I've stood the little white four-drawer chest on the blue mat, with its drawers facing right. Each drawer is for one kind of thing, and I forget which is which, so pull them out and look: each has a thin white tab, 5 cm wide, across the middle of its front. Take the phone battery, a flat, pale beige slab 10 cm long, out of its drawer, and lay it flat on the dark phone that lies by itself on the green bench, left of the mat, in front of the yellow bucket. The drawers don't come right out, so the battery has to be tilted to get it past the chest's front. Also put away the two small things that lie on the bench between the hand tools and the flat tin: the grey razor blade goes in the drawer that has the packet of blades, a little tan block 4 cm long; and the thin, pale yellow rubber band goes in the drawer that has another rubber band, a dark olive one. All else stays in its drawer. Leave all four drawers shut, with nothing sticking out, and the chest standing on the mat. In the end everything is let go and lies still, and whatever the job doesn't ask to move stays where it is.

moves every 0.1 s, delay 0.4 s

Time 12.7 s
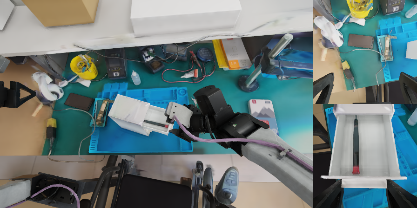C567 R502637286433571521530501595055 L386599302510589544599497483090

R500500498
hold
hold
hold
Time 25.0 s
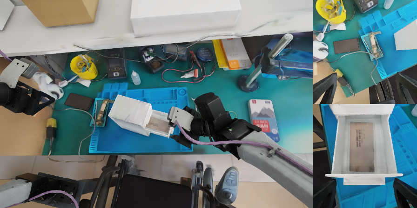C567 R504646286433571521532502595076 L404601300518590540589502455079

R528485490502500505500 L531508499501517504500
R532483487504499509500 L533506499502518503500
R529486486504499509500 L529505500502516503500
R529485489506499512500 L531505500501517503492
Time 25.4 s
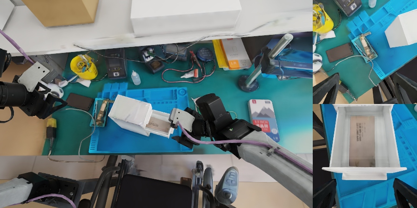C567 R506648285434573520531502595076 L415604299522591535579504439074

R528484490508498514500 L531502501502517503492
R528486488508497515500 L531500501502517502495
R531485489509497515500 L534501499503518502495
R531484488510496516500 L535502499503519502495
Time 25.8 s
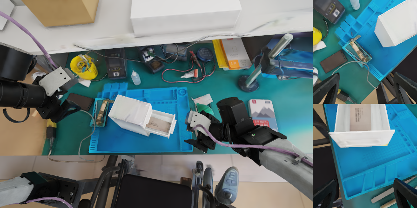C567 R518647282431569521533504594076 L425607298525592531567507426072

R528484487509496515500 L534502499502518502500
R515485491508496512500 L537502500502520503495
R502485494507495508500 L541503499502522503495
R495487496505495505500 L533502498501518502500
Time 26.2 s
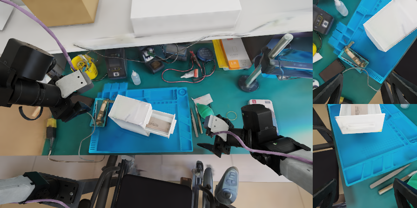C567 R529647278424560525534505594076 L434609297527593526554509416063

R496489496504497503500 L533504496501519502500
R497491497503498502500 L536504495500521503500
R498492497502498502500 L531502495500517502500
R498494497 L535505492499520503492
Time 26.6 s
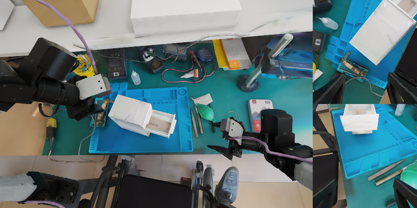C567 R536645277418551527533504594076 L446611297528593522536511407057

R499497497 L534507491499521504492
R500499498 L529505493499518503495
L532508490498520503495
R500502499 L532509489497521505495
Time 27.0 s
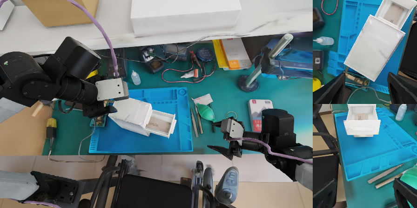C567 R535643277417549527532502595076 L457612298529594519519514403056

R500502499 L528505490497518504500
R500502499 L530509487497519504495
R500502499 L530511485497519505495
R500502499 L526509487497516504500
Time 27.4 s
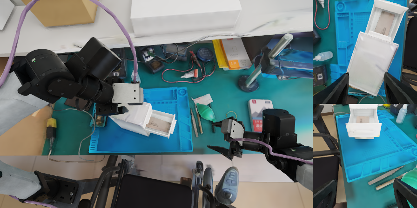C567 R535642276416548526531501595076 L467614297529594515501515401047

L529514484496513504500
L527518482495509505500
L525515483496507504500
L522524483495505506500
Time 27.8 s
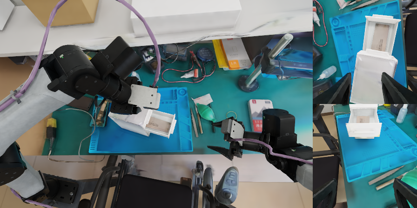C567 R535643276416548526531502595076 L479615297529595511483516403041

L514529485494502507500
L511529489494501507500
L504529491494500508500
L501525494495499507500
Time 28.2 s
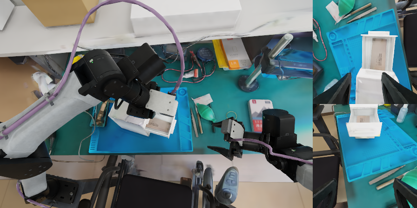C567 R535643276416548526531502595076 L490619294529596507474515405041

L498521494495499507500
L497519494496499506500
L497519494496500506500
L497518494496500506500
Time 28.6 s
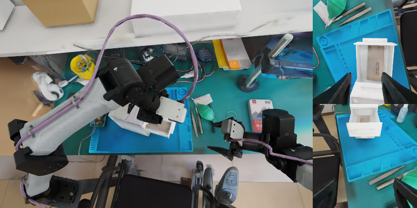C567 R535643276416548526530502595076 L494627292524597503471510405041

L497519494496500506500
L497520494496500507500
L497519494496500506500
L497515494497500506500
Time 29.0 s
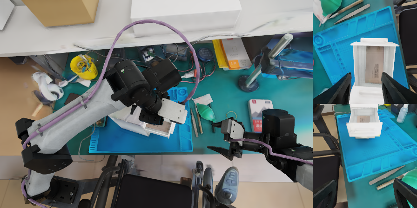C567 R535643276416548526530502595076 L494630292521598502472508404041

L497511494497500504500
L497509494497500504500
L497508494497500504500
L497508494497500504500
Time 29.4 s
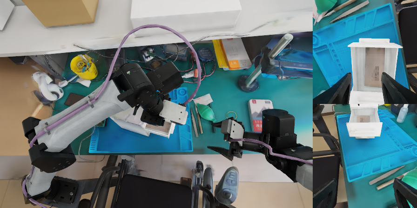C567 R535643276416548526530502595076 L494634292519598500471506404041

L497507494497500504500
L497506495498500503500
L498503496
L499500497
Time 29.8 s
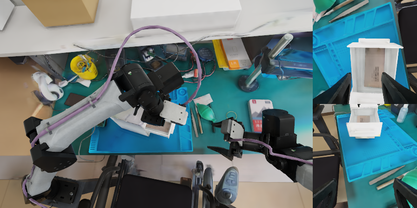C567 R535643276416548526530502595076 L494635292518598500471505404041

L499500498
hold
hold
hold
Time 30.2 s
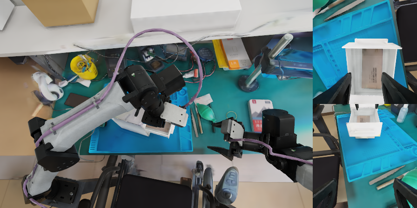C567 R535643276416548526530502595076 L494636291516599499471503404041

L501506498500500501500
L502512496499500502500
L503517494499500503500
L505520495500501503500
L505522497
L504523499500500502500
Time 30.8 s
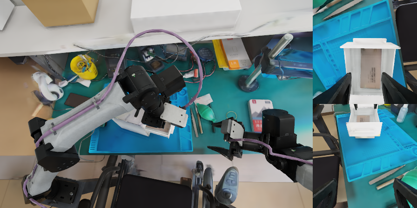C567 R535643276416548526531502595076 L493637290514599498471502404041

L504521502501500501510
L505517504501500500510
L505513504502500499506
L504509504
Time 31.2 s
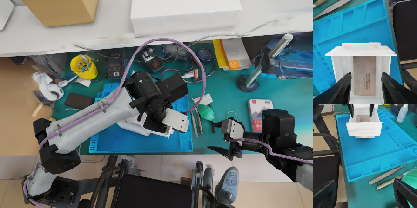C567 R535643276416548526531502595076 L494642287511599496470499405041

L503507503
L504501504
L503500503
L502500502
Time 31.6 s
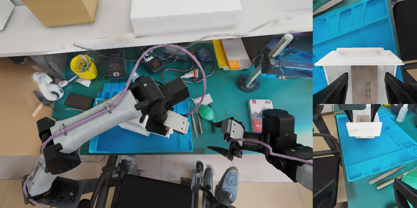C567 R535643276416548526531502595076 L494647287510599495470498405050

hold
L500503501
L500505501
L499504500
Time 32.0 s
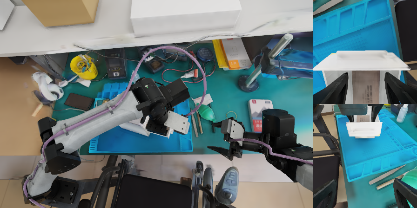C567 R535643276416548526531502595076 L495648287510599496470499405050

L501503501
L501504501
L500503500
L500503500
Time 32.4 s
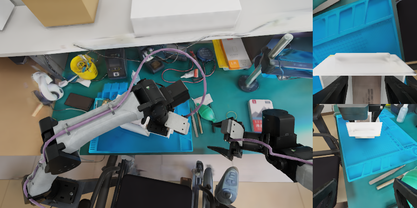C567 R535643276416548526531502595076 L495650288510599496470499405050

L499503500
L499503499
L499503499
L499503499
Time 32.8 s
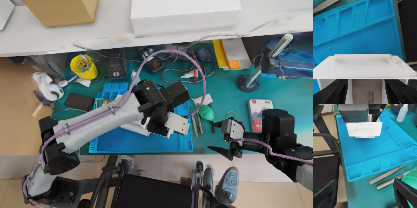C567 R535643276416548526531502595076 L495650288510599497470500405050

L499502499
L499502500
L499502499
L499502499
